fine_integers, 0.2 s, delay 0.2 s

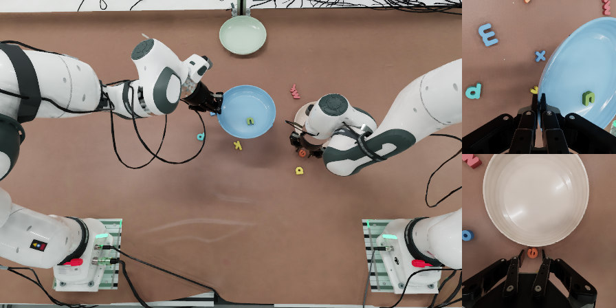R 311 -222 21, 1 0 -100, -51 -86 0, 44. L 412 89 156, 0 -46 -89, -1 -89 46, 6. Camera -50 26 1044, 33 2 -94, 0 -100 -2
31128,-22185,2105,-30280,8291,-133,4406,41237,8851,15572,26633,-132,-23,551

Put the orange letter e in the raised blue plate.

31242,-21984,1583,-30259,8329,7,4408,41237,8854,15570,26630,-138,-40,23
